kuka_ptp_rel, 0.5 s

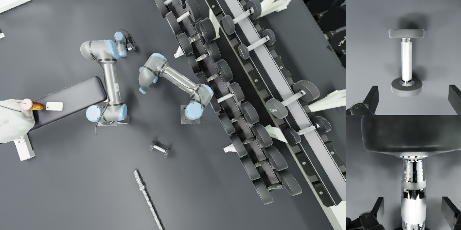R joints -35 -175 -82 -12 90 123, 452 83 54, -1 1 -100, -93 -37 0, 75. L joints -87 -159 -80 -11 96 71, 780 284 258, 32 13 -94, -87 -35 -34, 87. Camera -127 -185 1708, 10 -1 -99, -3 -100 1

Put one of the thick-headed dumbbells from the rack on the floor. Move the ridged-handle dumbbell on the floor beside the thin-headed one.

R: PTP_REL {A1 -1.09, A2 13.09, A3 -11.86, A4 -0.94, A5 0.05, A6 -1.07}
R: GRIP(87.5)
L: GRIP(87.6)
